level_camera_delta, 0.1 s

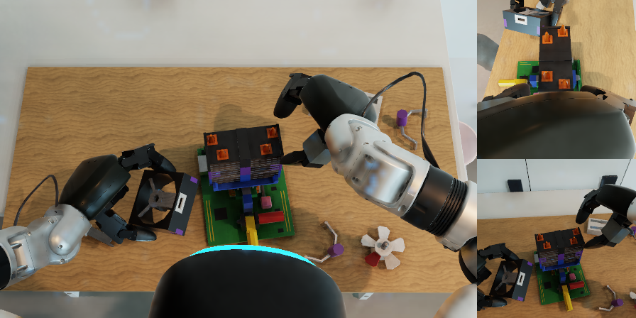R 53 700 323, -66 75 -8, -11 0 99, 55, tips -32 50 137, -33 114 128, -56 40 57. L -110 769 258, 76 65 -9, 24 -15 96, 75, tips 10 40 133, 9 128 136, 43 42 57. Camera 859, -1 92 38, 100 1 0

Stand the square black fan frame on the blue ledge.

R500500500500500500506t500501500m500500500 L521490483505508489455t500500500
